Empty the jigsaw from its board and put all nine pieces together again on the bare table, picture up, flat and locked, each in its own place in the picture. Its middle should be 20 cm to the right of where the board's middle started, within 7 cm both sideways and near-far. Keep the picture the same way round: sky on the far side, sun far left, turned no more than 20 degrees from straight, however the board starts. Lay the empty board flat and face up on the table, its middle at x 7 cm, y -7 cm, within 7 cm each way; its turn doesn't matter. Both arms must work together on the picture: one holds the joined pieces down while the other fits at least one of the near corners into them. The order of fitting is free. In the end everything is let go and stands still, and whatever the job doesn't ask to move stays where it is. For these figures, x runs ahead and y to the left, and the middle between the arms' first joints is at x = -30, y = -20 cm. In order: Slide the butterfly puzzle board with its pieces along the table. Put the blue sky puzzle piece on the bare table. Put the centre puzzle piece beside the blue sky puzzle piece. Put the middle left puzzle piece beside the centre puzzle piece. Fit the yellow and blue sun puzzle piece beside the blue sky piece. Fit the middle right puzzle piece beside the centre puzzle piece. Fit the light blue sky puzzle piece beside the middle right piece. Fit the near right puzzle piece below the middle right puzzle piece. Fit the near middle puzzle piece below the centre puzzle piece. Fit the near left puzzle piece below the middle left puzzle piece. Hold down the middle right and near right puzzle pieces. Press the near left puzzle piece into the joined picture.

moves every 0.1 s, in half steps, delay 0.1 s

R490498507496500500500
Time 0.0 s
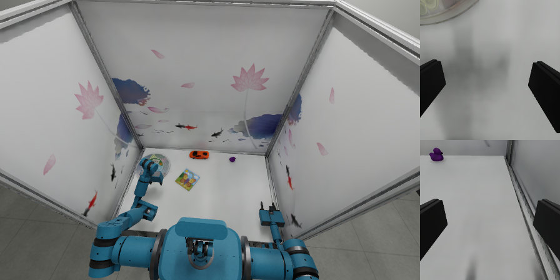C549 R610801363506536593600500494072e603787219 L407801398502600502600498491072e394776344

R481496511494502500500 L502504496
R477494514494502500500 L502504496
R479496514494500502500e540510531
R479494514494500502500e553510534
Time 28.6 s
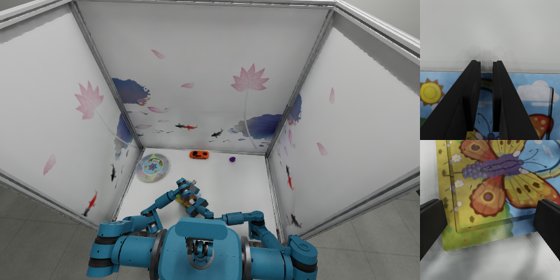C549 R473818367455576547573501568072e581772329 L477818397519594528582500443009e410783336

L502504500
L502504498
hold
hold
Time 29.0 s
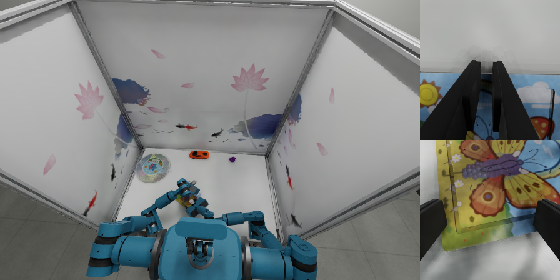C549 R473818367455576547573501568072e581772329 L478819397519594528582500443009e410783336

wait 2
L498502500
L496504500
L496504500
L498504500
L496504500
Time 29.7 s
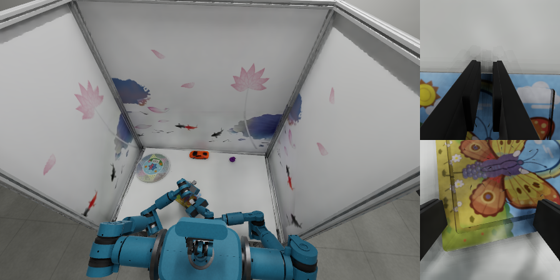C549 R473818367455576547573501568072e581772329 L478819397520594528582500443009e410783336

hold
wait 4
L498502498
L498502496
hold
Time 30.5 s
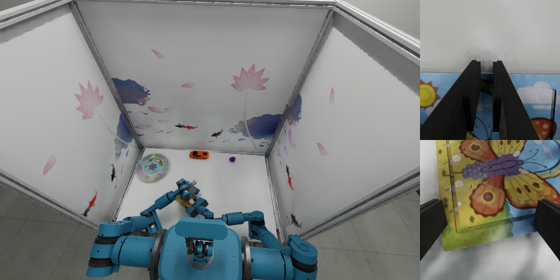C549 R473818367455576547573501568072e581772329 L477819397520594528582499443009e409783335

L498502498
L498504496
L496504496
L496502496
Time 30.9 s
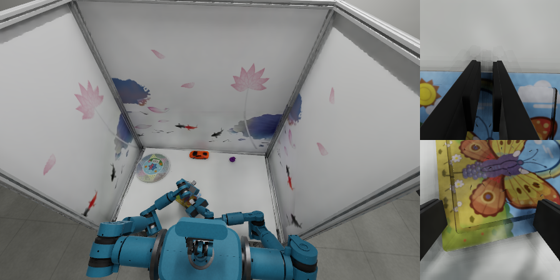C549 R473818367455576547573501568072e581772329 L477819396520594529582499443009e409784335

L498502496
L496504496e503508488
L496502496e503508488
L498502494
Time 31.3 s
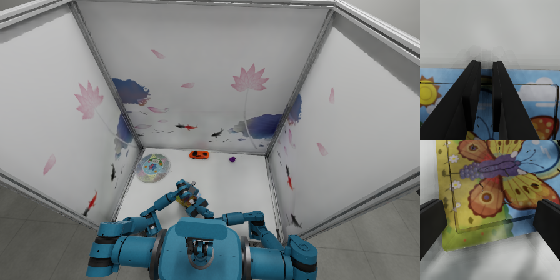C549 R473818367455576547573501568072e581772329 L476820396520594529582500443009e409785334

L500502496
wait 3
L498500498
L498498498
L498498496
